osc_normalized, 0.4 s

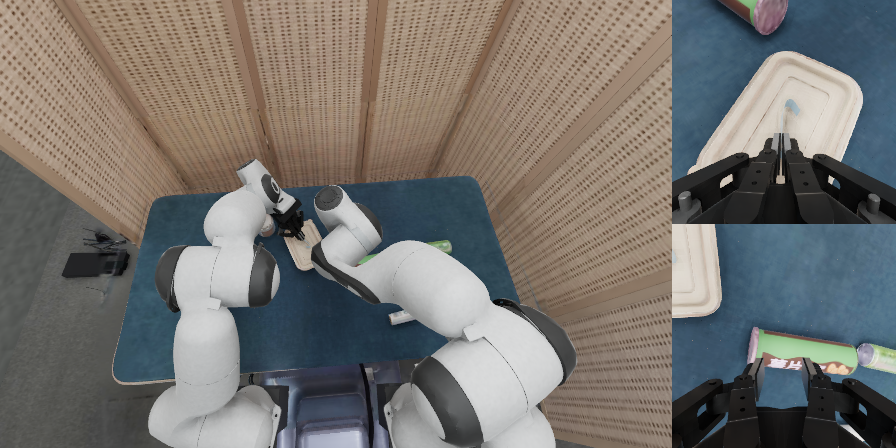R 472 -72 197, 9 -22 -97, 40 -88 24, 35. L 560 114 74, -36 -44 -82, -79 61 1, 2. Camera 61 -6 1108, 47 -1 -88, -2 -100 0

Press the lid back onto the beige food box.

[0.000, 0.000, 0.000, 0.000, 0.000, 0.000, 0.19, -0.004, 0.000, -0.001, 0.000, 0.000, 0.000, 1.00]
